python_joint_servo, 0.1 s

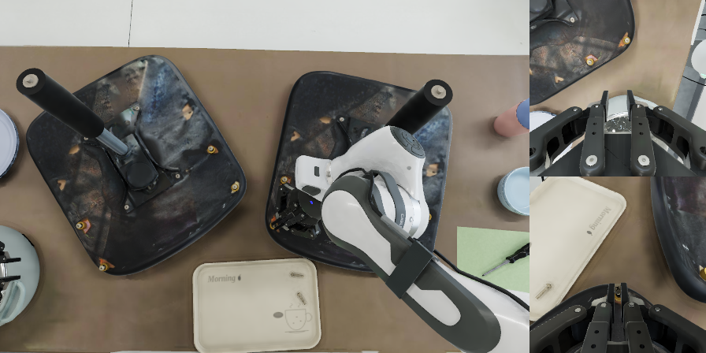R joints -4 18 31 -111 35 116 -115, 462 -27 111, -36 53 -76, 83 55 -1, 9. L joints 1 -33 0 -133 -1 100 91, 377 439 273, 0 -1 -100, -100 -7 0, 26. Camera 450 15 874, 15 -1 -99, 1 -100 1
right.servo_j([-0.071, 0.320, 0.534, -1.931, 0.614, 2.025, -2.009])
right.gripper.move(0.009)
left.servo_j([0.012, -0.577, 0.006, -2.328, -0.014, 1.752, 1.580])
left.gripper.move(0.026)

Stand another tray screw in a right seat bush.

right.servo_j([-0.068, 0.331, 0.534, -1.925, 0.612, 2.033, -2.012])
right.gripper.move(0.000)
